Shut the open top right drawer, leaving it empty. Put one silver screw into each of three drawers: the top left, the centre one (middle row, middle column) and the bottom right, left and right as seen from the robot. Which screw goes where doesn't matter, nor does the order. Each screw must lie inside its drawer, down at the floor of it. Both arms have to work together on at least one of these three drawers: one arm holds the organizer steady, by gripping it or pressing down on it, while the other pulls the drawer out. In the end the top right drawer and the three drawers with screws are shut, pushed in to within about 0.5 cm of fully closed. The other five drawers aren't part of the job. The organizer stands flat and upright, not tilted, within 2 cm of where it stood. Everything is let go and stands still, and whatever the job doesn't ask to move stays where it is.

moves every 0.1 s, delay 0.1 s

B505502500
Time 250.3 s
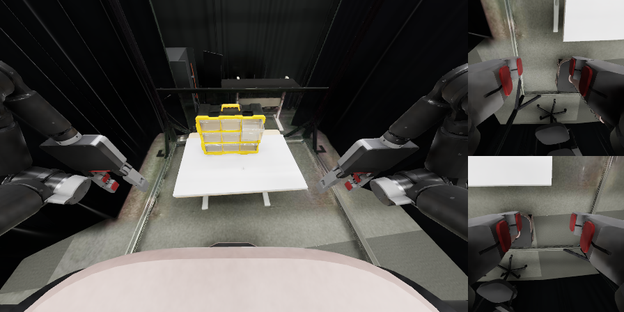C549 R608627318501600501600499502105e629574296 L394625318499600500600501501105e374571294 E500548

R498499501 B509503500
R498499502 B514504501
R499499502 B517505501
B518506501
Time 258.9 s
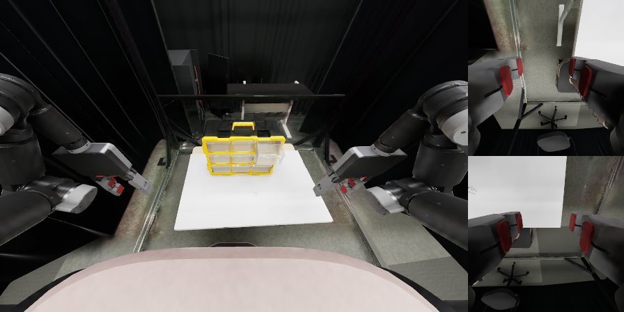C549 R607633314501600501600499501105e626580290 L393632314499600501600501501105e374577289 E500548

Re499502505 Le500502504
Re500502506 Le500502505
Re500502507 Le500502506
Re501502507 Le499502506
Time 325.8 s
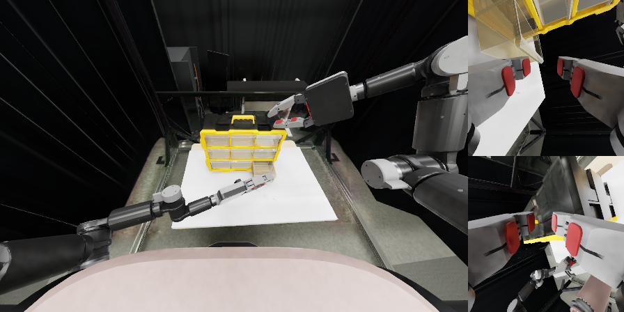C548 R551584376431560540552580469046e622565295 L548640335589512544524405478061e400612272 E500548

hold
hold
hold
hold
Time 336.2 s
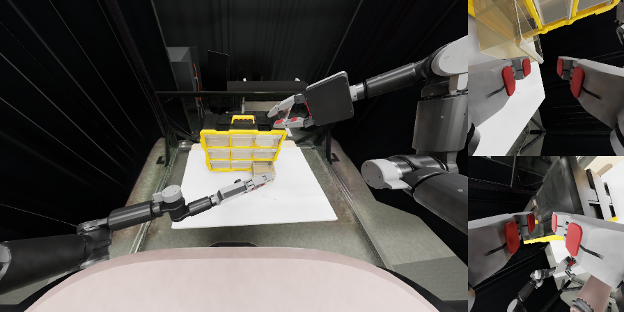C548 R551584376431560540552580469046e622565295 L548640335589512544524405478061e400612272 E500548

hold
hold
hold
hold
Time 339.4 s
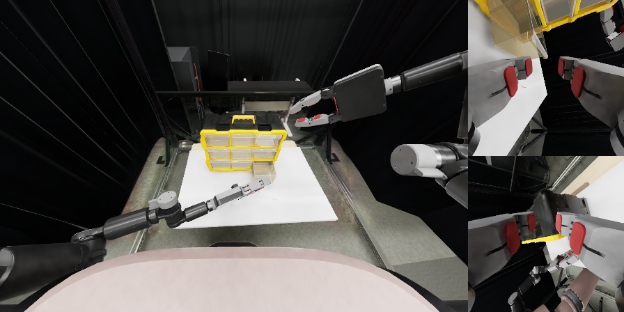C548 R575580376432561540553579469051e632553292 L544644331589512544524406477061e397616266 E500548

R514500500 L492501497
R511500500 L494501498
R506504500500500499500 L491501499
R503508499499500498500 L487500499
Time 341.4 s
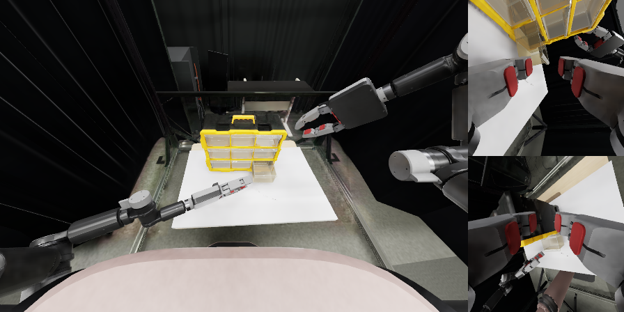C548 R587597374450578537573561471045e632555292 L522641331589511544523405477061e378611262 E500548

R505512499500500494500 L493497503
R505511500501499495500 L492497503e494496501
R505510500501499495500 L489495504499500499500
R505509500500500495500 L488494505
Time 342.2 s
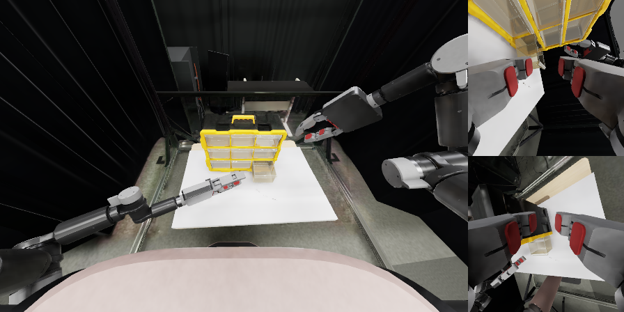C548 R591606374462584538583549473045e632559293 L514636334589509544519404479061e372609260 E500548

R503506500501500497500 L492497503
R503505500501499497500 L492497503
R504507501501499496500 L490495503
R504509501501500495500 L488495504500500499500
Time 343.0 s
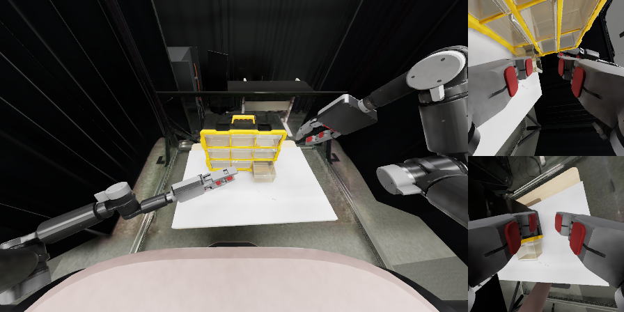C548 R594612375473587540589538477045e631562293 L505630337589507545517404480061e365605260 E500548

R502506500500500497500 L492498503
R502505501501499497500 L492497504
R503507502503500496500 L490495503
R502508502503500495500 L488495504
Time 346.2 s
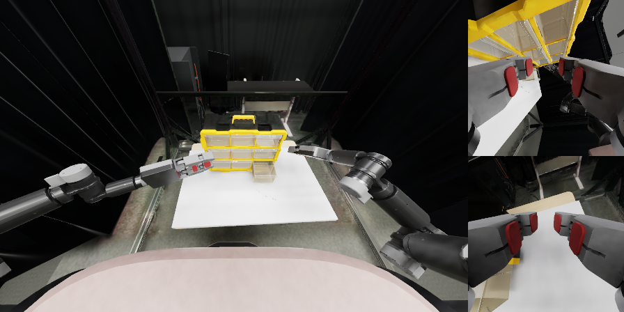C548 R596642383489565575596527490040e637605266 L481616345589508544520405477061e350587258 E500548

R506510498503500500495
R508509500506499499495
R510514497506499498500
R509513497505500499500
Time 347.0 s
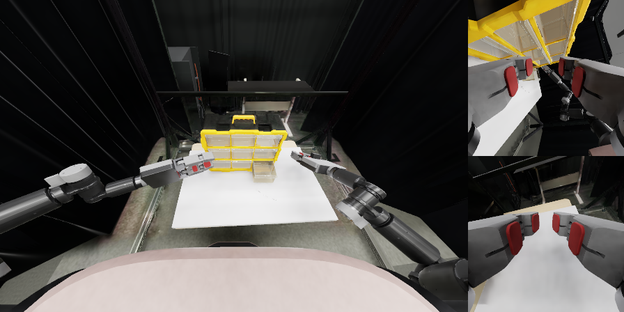C548 R602648382488551585597525498034e639614243 L481616345589508544520405477061e350587258 E500548

R509510489510495495500
R507509491506497497500
R504507490506496497500
R500502488509493496500
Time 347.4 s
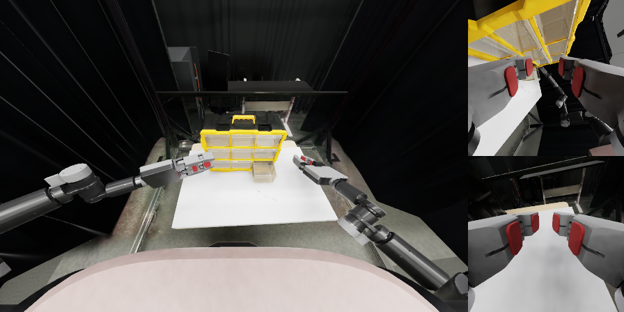C548 R605651379485541590598519507034e637616229 L481616345589508544520405477061e350587258 E500548

R502507488506496497500
R500504489505497498495
R497500488506495498495
R496502486506494497500
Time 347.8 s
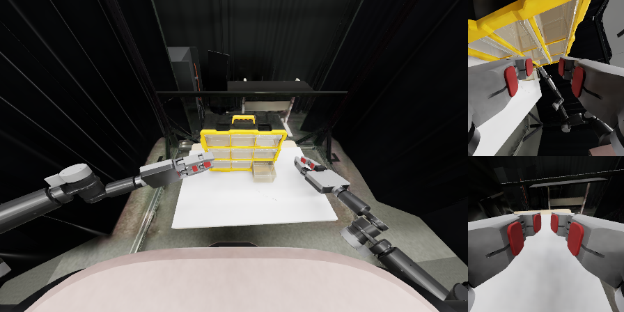C548 R604651374480531593598514517028e633617219 L481616345589508544520405477061e350587258 E500548

R498502490504495498500
R497501491503496499500
R494499489504495499500
R494500488504495499500
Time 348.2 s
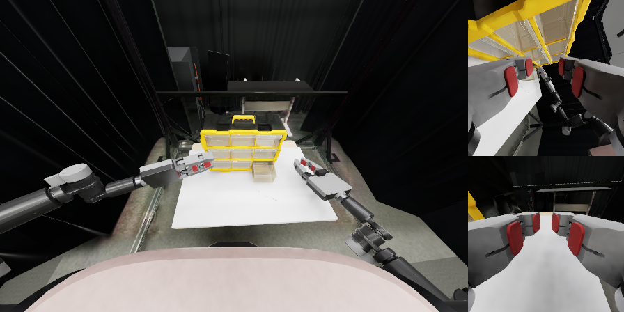C548 R602650370473525593596510525029e631617214 L481616345589508544520405477061e350587258 E500548

R494500488504495498500
R494499488504495498500
R496500492503497500500
R496500492502497500500
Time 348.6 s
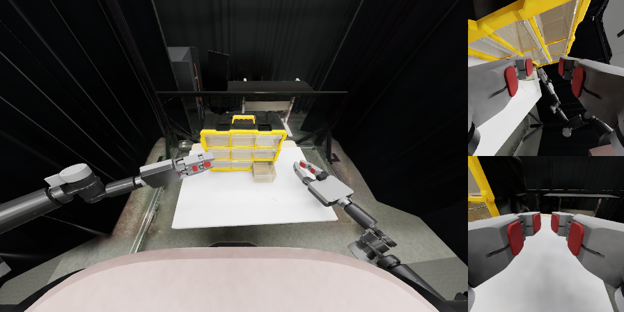C548 R599650365467520592594506533028e630616210 L481616345589508544520405477061e350587258 E500548

R494499490502496499500
R493500489503495499500
R492500489503495500500
R493500489503495500500
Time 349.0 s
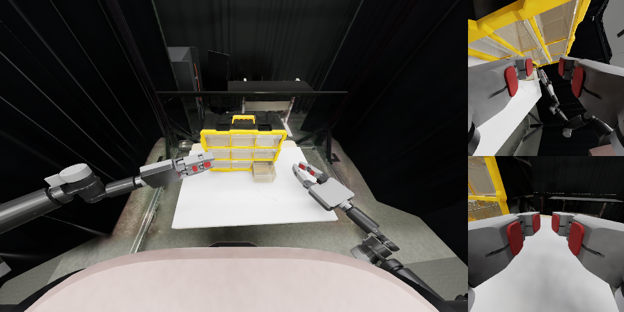C548 R596649361461517590592504539029e630616209 L481616345589508544520405477061e350587258 E500548

R492500489503495499500
R495500492502497499500
R494500491501497500500
R492500489501495500500
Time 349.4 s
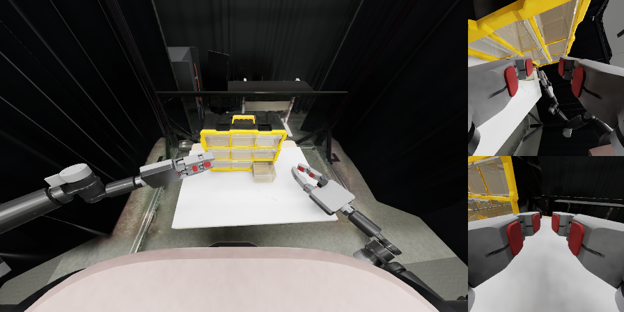C548 R593648357455514588589502545028e631615208 L481616345589508544520405477061e350587258 E500548

R492501489502495500500
R492501489502495499500
R492501489501495499500
R492500489501495500500
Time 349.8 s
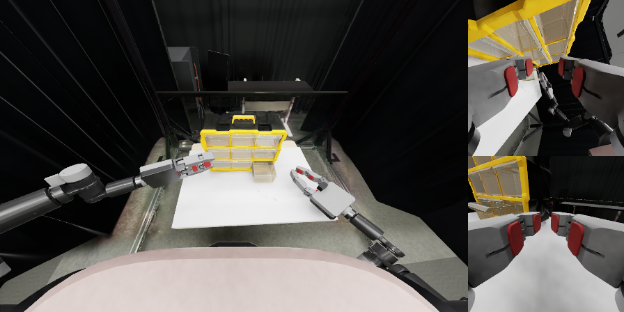C548 R589648352449512585586501552028e634614208 L481616345589508544520405477061e350587258 E500548

R492501489502496500500
R495501493501497500500
R495501493501497500500
R492502490501496500500
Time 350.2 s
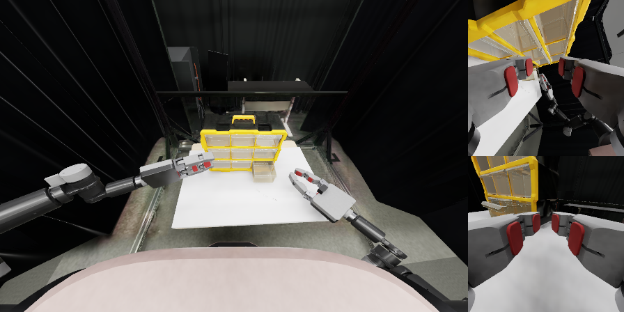C548 R586648348444510582583499556029e636613208 L481616345589508544520405477061e350587258 E500548

R491502489500495500500
R491502489501495500500
R492502489501495500500
R492502489500495500500
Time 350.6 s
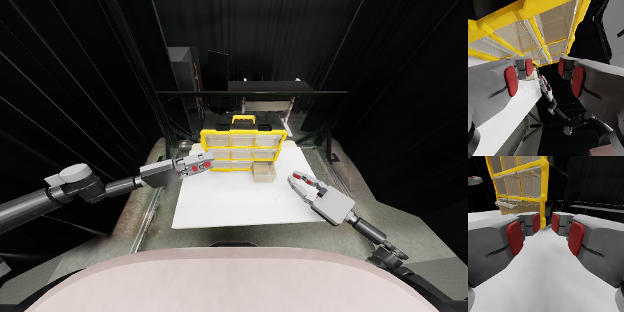C548 R583649343438509578578499562028e638612208 L481616345589508544520405477061e350587258 E500548

R492502490501495500500
R492502491501496500500e499501502
R493503491500496500500e499501501
R492503490500496500500
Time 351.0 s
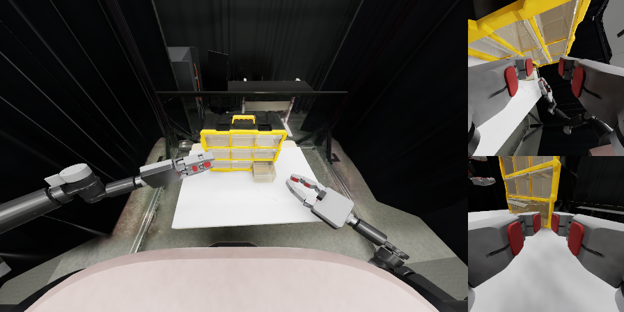C548 R579650339432508573573498568030e639611210 L481616345589508544520405477061e350587258 E500548

R492504490500496499500
R492504489499495500500
R492504489499495500500
R492504490500495500500
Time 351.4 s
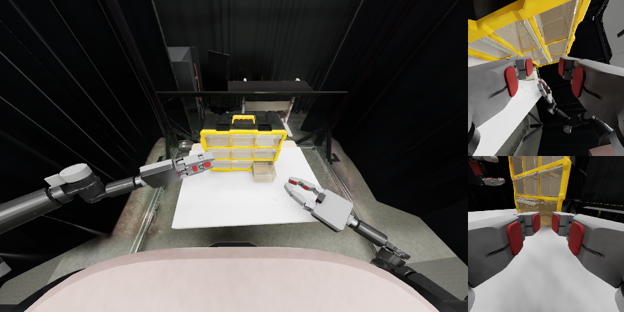C548 R576651335428509569569498572028e641611211 L481616345589508544520405477061e350587258 E500548

R491504490500495500500
R492504491500496500500
R493504491500496499500
R493505491499496499500
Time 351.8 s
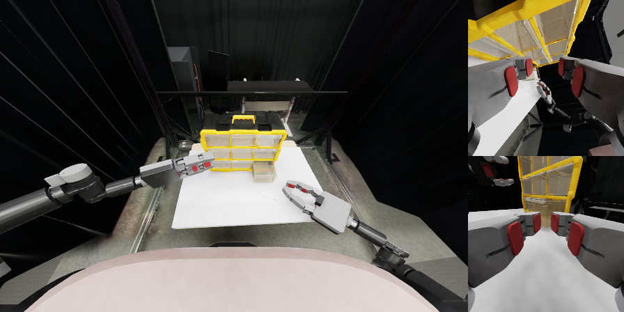C548 R573652331424509564564499576028e642610213 L481616345589508544520405477061e350587258 E500548

R492506490499496500500
R492506491499496500500
R493505492499496499500
R494504492499496499500
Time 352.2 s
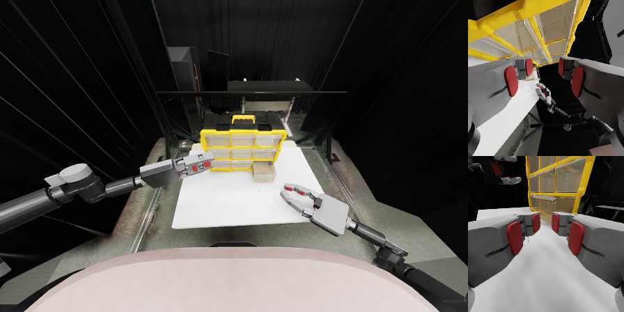C548 R569654327420510559560499580029e644610214 L481616345589508544520405477061e350587258 E500548

R495504493499497500500
R495504494499497500500
R495503495
R496503495500498500500
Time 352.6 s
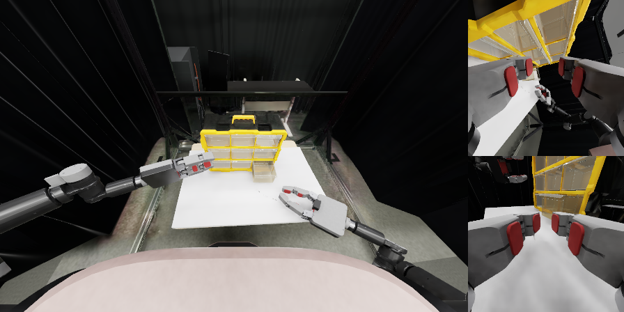C548 R567656324418511556556499583028e645609216 L481616345589508544520405477061e350587258 E500548

R497502496500498500500
R498503497499498500500
R497503497499498500500
R497502497e497503501
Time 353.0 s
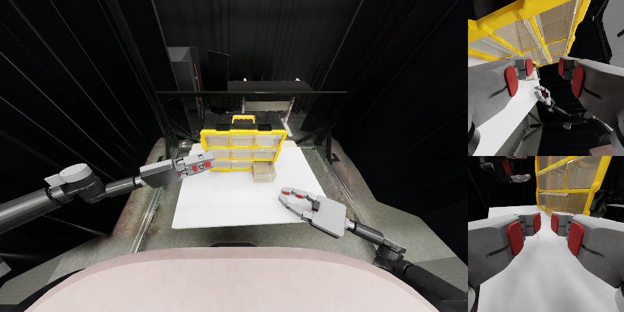C548 R566657322416512553554500584028e646609217 L481616345589508544520405477061e350587258 E500548

R498502497500498499500e497503500
R498502498
R498502498
R498502498500499500500
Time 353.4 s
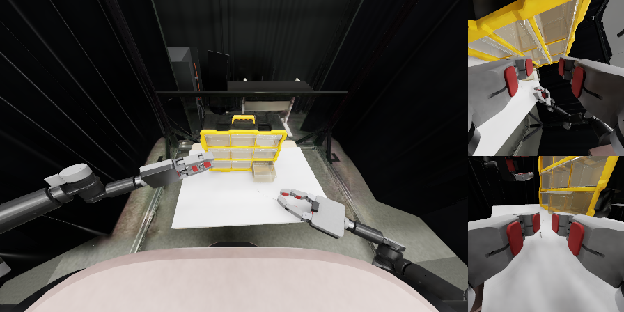C548 R564658321415513551551500586029e645610218 L481616345589508544520405477061e350587258 E500548

R499502498
R499501499
R498501498499499500500
R499501498
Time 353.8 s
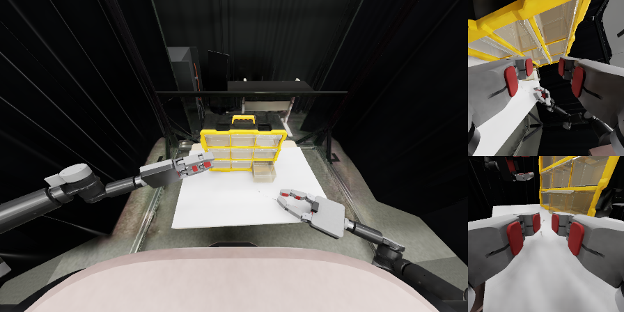C548 R564658320414513550551500586028e645610218 L481616345589508544520405477061e350587258 E500548

R499502498
R499502499
R498502499500499500500
R498501498
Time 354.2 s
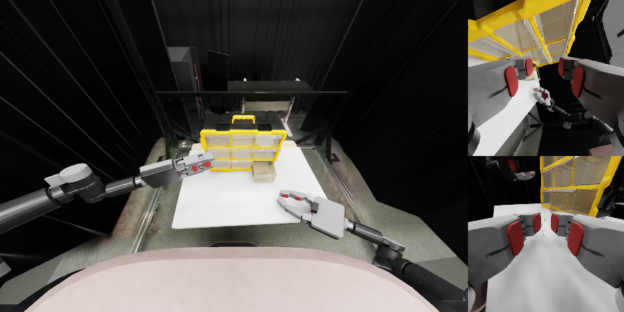C548 R564659319414513549550501587028e645610218 L481616345589508544520405477061e350587258 E500548

R499501498500499500500
R499502498
R499502499499499499500
hold
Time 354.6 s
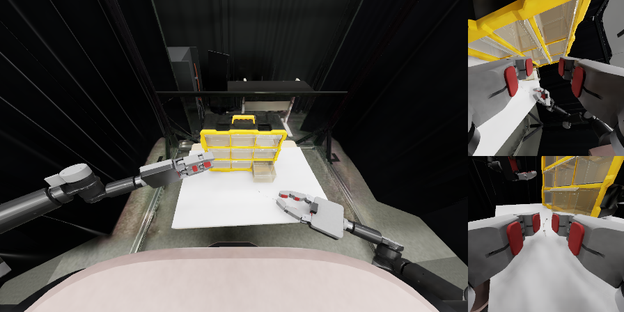C548 R563659319413513548549501587029e645610219 L481616345589508544520405477061e350587258 E500548

hold
hold
hold
hold
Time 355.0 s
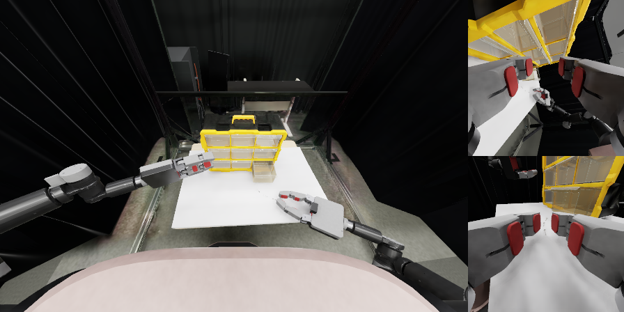C548 R563660319413514548548501588028e646609219 L481616345589508544520405477061e350587258 E500548

hold
hold
hold
hold
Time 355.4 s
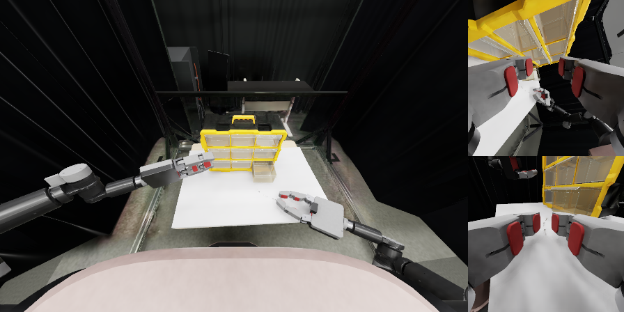C548 R563660319413514548548501588029e646609219 L481616345589508544520405477061e350587258 E500548

hold
hold
hold
hold
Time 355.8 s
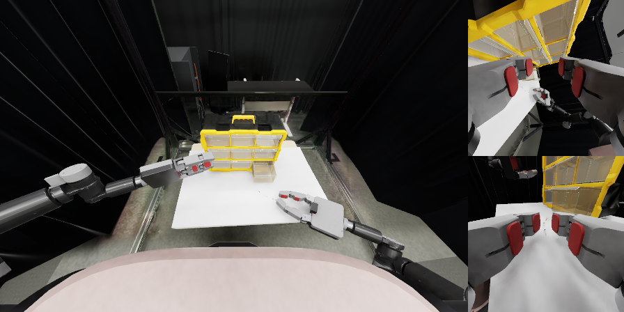C548 R563660319413514548548501588028e646609219 L481616345589508544520405477061e350587258 E500548

hold
hold
hold
hold
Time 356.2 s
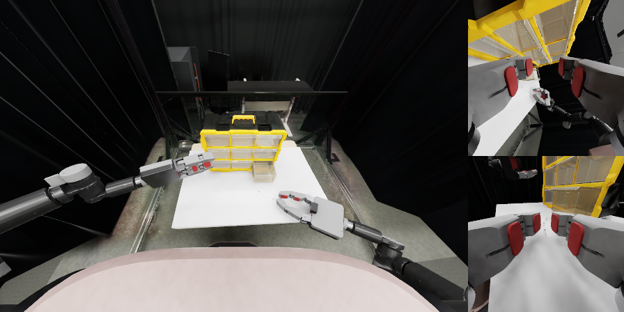C548 R563660319413514548548501588028e646609219 L481616345589508544520405477061e350587258 E500548

hold
hold
hold
hold
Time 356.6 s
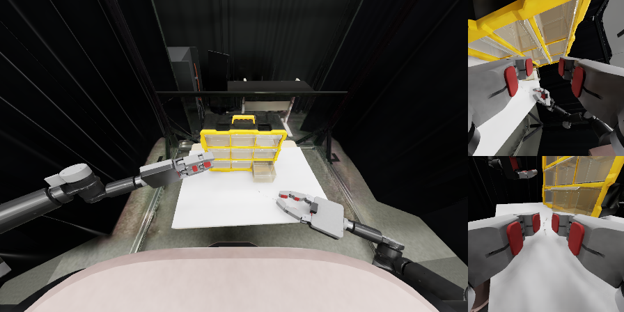C548 R563660319413514548548501588030e646609219 L481616345589508544520405477061e350587258 E500548

hold
hold
hold
hold
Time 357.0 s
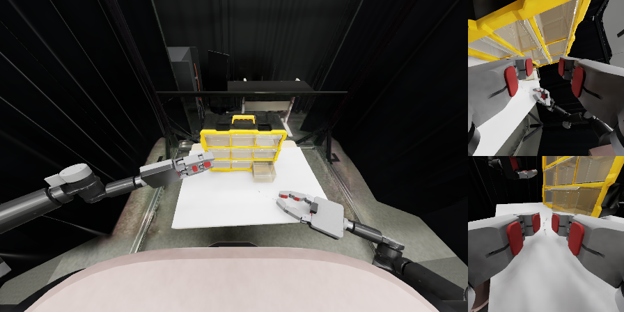C548 R563660319413514548548501588028e646609219 L481616345589508544520405477061e350587258 E500548

hold
hold
hold
hold
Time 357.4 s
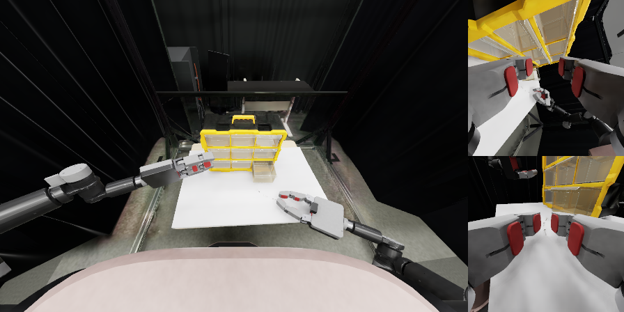C548 R563660319413514548548501588028e646609219 L481616345589508544520405477061e350587258 E500548

hold
hold
hold
hold
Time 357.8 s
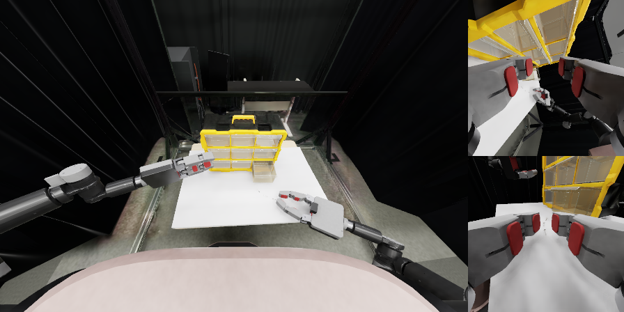C548 R563660319413514548548501588030e646609219 L481616345589508544520405477061e350587258 E500548

hold
hold
hold
hold
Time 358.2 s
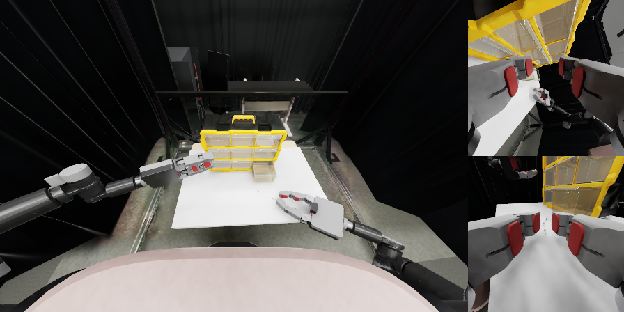C548 R563660319413514548548501588028e646609219 L481616345589508544520405477061e350587258 E500548

hold
hold
hold
hold
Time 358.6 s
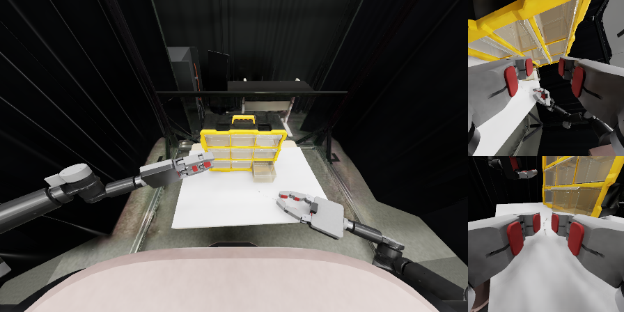C548 R563660319413514548548501588029e646609219 L481616345589508544520405477061e350587258 E500548

hold
hold
hold
hold
